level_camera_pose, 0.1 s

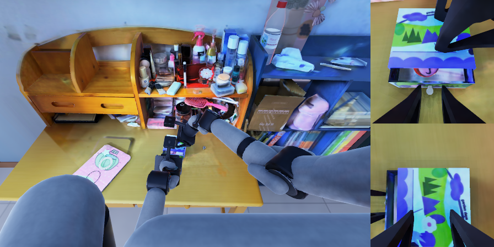R -29 623 501, -50 86 6, 12 0 99, 41. L -53 650 434, 11 64 76, 99 0 -14, 24. Base. Camera 675, 0 71 70, 100 0 0
R493656375450586506512500599041 L487663359511564576599500486024 B500500500

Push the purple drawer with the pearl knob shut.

R494656375451587507513500599042 L487662361511564576599499486024
